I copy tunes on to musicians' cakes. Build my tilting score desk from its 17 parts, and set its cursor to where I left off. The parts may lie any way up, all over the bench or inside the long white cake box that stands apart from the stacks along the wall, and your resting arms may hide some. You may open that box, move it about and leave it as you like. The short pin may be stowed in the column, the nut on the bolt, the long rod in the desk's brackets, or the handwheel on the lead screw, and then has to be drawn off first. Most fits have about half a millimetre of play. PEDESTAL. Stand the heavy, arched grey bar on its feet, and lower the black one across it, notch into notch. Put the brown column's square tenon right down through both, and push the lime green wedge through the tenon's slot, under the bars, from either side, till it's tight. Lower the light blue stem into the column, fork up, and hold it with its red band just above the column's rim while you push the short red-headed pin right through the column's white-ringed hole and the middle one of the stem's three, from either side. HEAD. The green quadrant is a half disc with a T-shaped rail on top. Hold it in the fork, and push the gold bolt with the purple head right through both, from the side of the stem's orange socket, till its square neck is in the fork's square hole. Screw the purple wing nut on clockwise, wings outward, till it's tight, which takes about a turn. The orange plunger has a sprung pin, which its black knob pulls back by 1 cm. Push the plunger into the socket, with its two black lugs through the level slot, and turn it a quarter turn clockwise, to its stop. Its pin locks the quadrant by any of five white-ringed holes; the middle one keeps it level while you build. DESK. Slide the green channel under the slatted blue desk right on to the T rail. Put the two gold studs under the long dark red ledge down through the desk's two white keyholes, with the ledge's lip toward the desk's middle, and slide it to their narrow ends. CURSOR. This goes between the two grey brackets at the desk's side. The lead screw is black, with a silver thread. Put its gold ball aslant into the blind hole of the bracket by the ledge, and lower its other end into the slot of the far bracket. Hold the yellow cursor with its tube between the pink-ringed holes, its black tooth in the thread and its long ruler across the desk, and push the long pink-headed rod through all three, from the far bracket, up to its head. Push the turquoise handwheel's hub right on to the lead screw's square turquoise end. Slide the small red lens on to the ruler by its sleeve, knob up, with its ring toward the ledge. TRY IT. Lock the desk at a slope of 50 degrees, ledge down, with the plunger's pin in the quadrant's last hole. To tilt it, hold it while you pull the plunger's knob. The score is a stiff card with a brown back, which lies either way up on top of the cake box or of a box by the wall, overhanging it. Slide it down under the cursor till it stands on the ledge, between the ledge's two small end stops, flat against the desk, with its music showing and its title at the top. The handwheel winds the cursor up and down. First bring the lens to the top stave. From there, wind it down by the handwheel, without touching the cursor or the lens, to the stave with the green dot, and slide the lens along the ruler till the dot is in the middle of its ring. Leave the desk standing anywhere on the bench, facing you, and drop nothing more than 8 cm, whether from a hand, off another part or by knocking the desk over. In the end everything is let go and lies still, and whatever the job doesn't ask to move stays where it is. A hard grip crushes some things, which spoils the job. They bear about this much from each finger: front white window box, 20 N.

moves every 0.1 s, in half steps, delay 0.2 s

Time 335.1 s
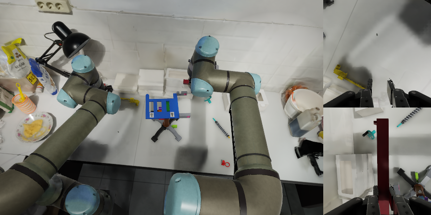C556 R531672404496593535490535407019 L428702399498598520408506460027

R488496495
hold
hold
hold
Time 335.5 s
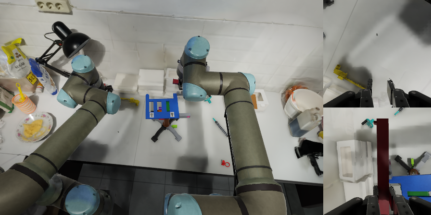C556 R525669401494593537490536407019 L428702399498598520408506460027

hold
R477514487494498500490
R424542454478492499490
R365576407460486496490
R337590370449480488490
R355580359453482484490
R405552393467486486490
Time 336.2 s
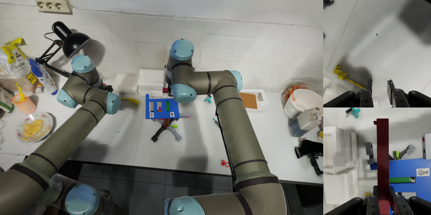C556 R505680387494598517498516401019 L428702399498598520408506460027

R457524448486494493490
R491506488
hold
hold
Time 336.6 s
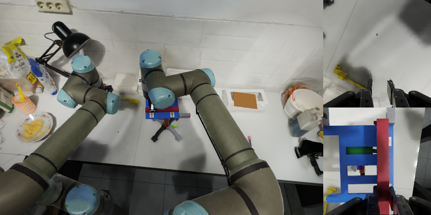C556 R493686374500600502505502400019 L428702399498598520408506460027

hold
R500502500
R500504500
R500506502
R500506502
R500506500
R500506500
R500506500
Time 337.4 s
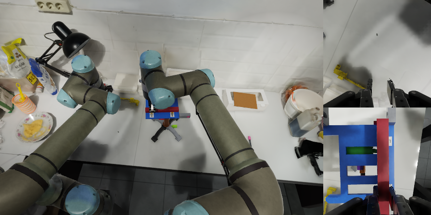C556 R493687374500600502505502400019 L428702399498598520408506460027

R500504502
R500506500
R500506500
R500506500
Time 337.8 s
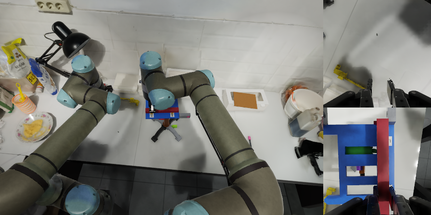C556 R493688374500600502505502400019 L428702399498598520408506460027

R500504502
R500506502
R500508500
R500508500
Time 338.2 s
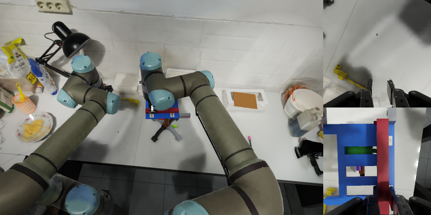C556 R493689374500600502505502400019 L428702399498598520408506460027

R500504500
R500504502
R500504500
R500506500
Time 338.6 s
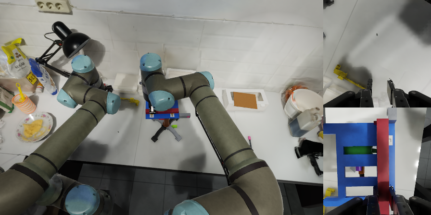C556 R493690374500600502505502400019 L428702399498598520408506460027

R500506500
R500506502
R500506502
R500506502
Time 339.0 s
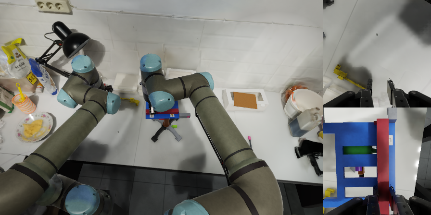C556 R493691374500600502505502400019 L428702399498598520408506460027

R500506500
R500506500
R500506500
R500504502
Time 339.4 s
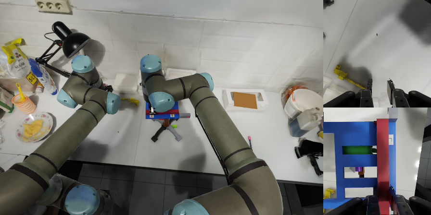C556 R493692374500600502505502400019 L428702399498598520408506460027

R500504502
R500504502
R500506500
R500506500
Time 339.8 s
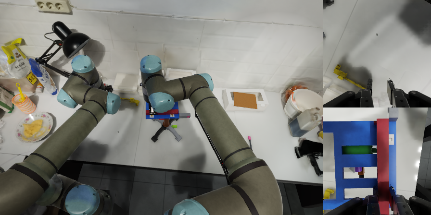C556 R493692374500600502505502400019 L428702399498598520408506460027

R500506500
R500506502
R500504500
R500500500
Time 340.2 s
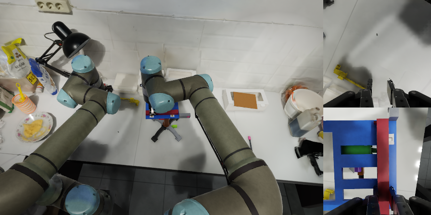C556 R493693374500600503505503400019 L428702399498598520408506460027

hold
hold
hold
hold
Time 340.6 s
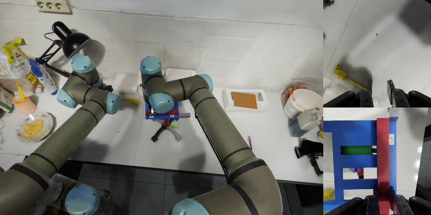C556 R493693374500600502505502400019 L428702399498598520408506460027

R500500500
R498502498502500502490
R498502498504500502490
R498500496
R500500496
R500500494
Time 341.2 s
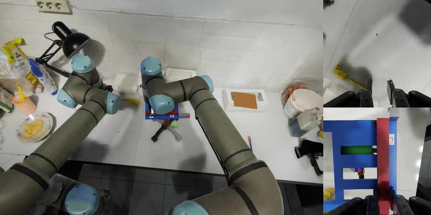C556 R493694374499600504505504400019 L428702399498598520408506460027

R500502494
R500500492
R500500494
R500500492
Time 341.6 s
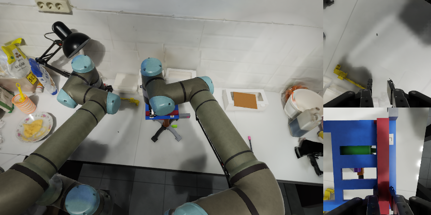C556 R493694373499600504505504400019 L428702399498598520408506460027

R500502494
R500502492
R500502494
R500502492
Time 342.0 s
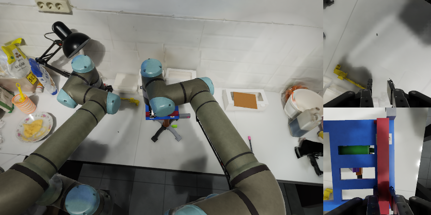C556 R493694372499600504505504400019 L428702399498598520408506460027

R500502494
R500502492
R498502492
R498502492
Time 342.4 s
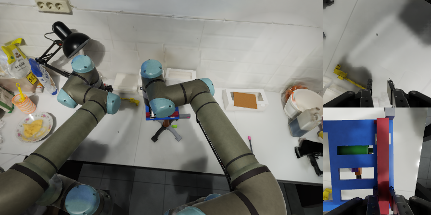C556 R493694371499600504505504400019 L428702399498598520408506460027

R500502494
R500502494
R500502492
R500502492
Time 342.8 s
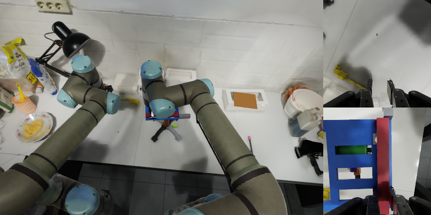C556 R493694370499600504505504400019 L428702399498598520408506460027

R500500494
R500500496
hold
hold
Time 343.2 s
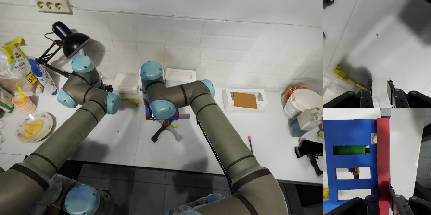C556 R493694370499600504505504400019 L428702399498598520408506460027

R500500500
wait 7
R500500500
R500500498502498500490
R500500496504498500490
R500500496
R500500496
R502502496
R502504494
R500504494
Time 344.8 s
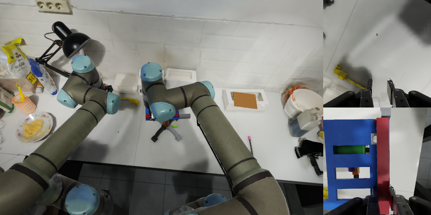C556 R493694369499600506506506400019 L428702399498598520408506460027

R500504494
R500504494
R502502494
R502502496
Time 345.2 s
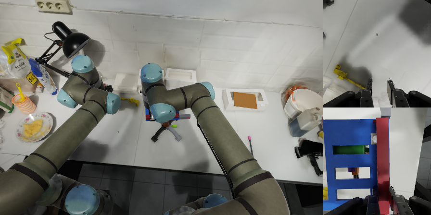C556 R493694369499600506506506400019 L428702399498598520408506460027

R500502496
hold
R500500500
hold
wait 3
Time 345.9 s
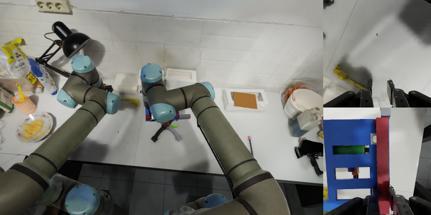C556 R493694368499600506506506400019 L428702399498598520408506460027

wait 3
R500500500500500500514
R500500500500500500510
R500500500500500500510
R500500502
hold
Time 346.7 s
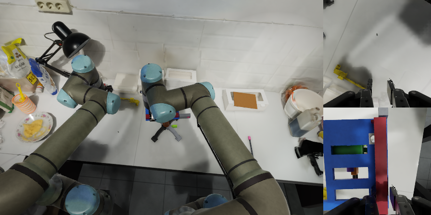C556 R493694368499600506506506400031 L428702399498598520408506460027

R500498502
R500490504
R500484504
R500472504
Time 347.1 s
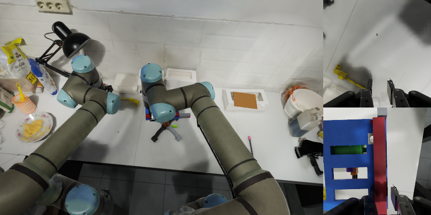C556 R493694369499600506506506400029 L428702399498598520408506460027

R500464500
R500448498500500500506
R500440498500500500506
R500436498502500500506
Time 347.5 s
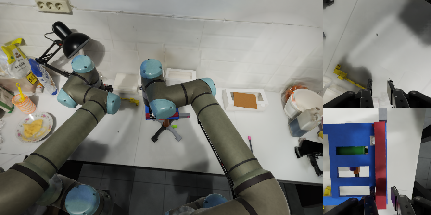C556 R493688369499600506506506400029 L428702399498598520408506460027

R500436498
R500416498
R500396498
R500382500
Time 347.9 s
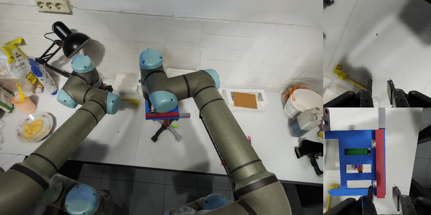C556 R493675369499600506505506400035 L428702399498598520408506460027

R500384500
R500382500
R500384500
R500384500
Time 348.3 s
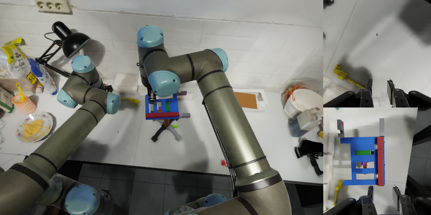C556 R493653368499600507505507400035 L428702399498598520408506460027

R500384500
R500384500
R500384500
R498386500
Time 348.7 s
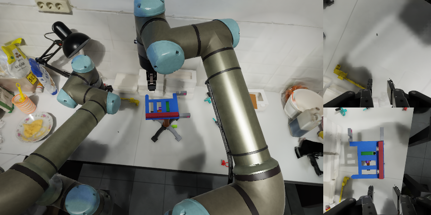C556 R493631368499600507505507400035 L428702399498598520408506460027

R500386500
R498428500
R500472500
hold
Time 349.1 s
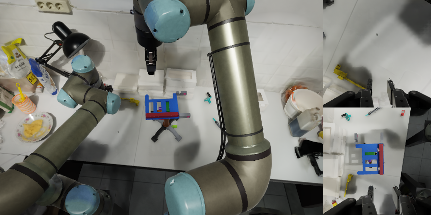C556 R493611368499600507506507400035 L428702399498598520408506460027

hold
R503506512500502500500
R514530541498508498500
R534566582496518496500
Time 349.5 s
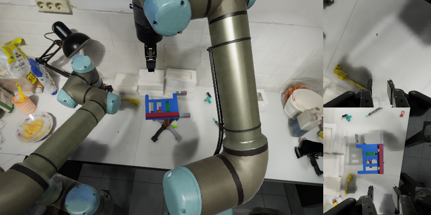C556 R493612368499600507505507400035 L428702399498598520408506460027

R562606621496530494500
R589640648496538492500
R620674658494544490500
R650704653492550490500
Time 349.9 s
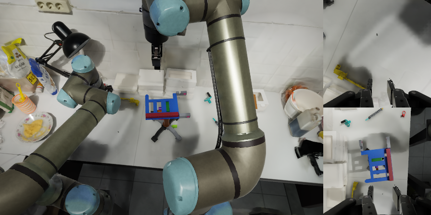C556 R503629388503600504489504401035 L428702399498598520408506460027

R679730633492554490500
R622652576496536494500
R633660553494536492500
R658690538492542492500
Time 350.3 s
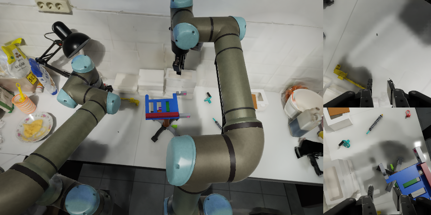C556 R531666412509600497460501408035 L428702399498598520408506460027

R640668529492536492500
R634662501494536492500
R645678477494540492500
R627656476494534494500
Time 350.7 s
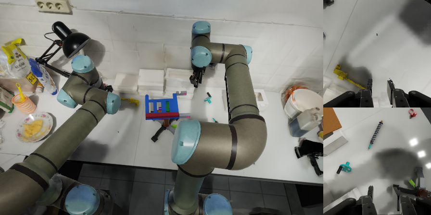C556 R553692417512599491442500418035 L428702399498598520408506460027

R610640458494530494500
R609644441494532494500
R634678411492542492500
R598638415494534494500
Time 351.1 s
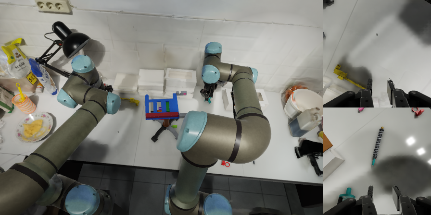C556 R578724409513598484424500435035 L428702399498598520408506460027

R569602429494526494500
R540562452496516498500
R517528479498508498500
R504508494
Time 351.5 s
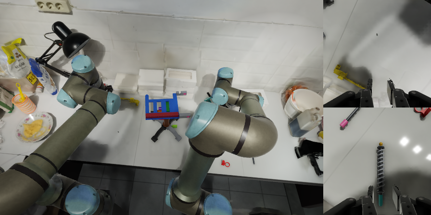C556 R593745396513597478414500450035 L428702399498598520408506460027

hold
hold
hold
R493472518
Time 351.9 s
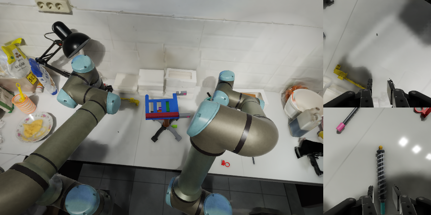C556 R593746395513597477413500451035 L428702399498598520408506460027

R479406551
R462342576
R459348562
R475416529
R492476506
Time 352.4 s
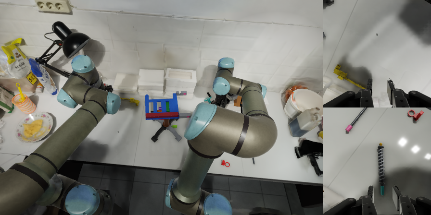C556 R588724406513596477413500451035 L428702399498598520408506460027

hold
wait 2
R509532490
R528600463
R543660430
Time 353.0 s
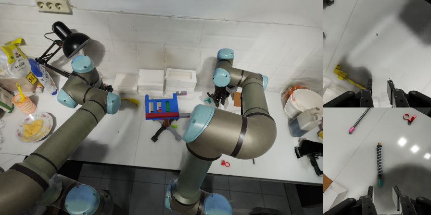C556 R587722406513597478413500451035 L428702399498598520408506460027

R536646428498498500500
R518578457
R503522488
hold
